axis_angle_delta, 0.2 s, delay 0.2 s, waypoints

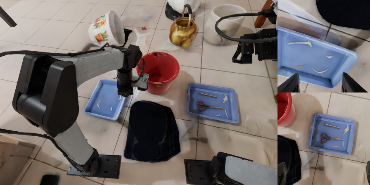R 275 -281 438, 46 -2 -89, 0 -100 2, 98. L 324 130 188, 9 17 -98, -99 -11 -11, 50. Camera -3 0 712, 51 11 -85, 6 -99 -9

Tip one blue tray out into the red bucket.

right position: 0.0 0.0 0.0
left position: -1.2 3.3 -1.3; rotation: 0.17 -0.20 0.97 25.3; gripper: 5.0
